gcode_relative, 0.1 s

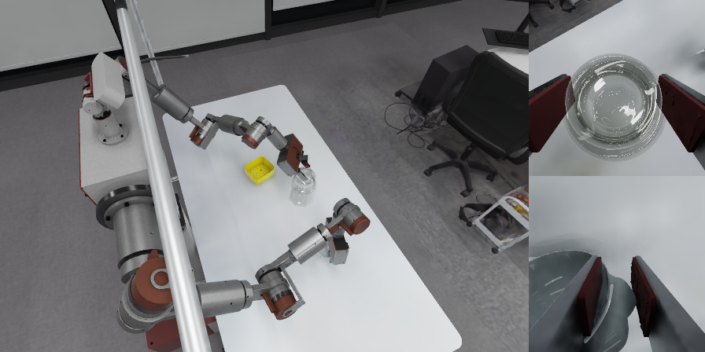R 567 -332 66, -4 -20 -98, -29 -93 21, 21. L 599 2 200, 50 -35 -79, -57 -82 0, 62. Camera 171 -626 1180, 21 55 -81, 93 -36 0

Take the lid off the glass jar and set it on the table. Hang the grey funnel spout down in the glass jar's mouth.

T1 G91 G1 X-0.5 Y0.8 Z9.7 A0.0 B0.0 C0.0 S6.7
T2 G91 G1 X-0.2 Y-0.2 Z1.0 A0.6 B0.3 C0.1 S43.9
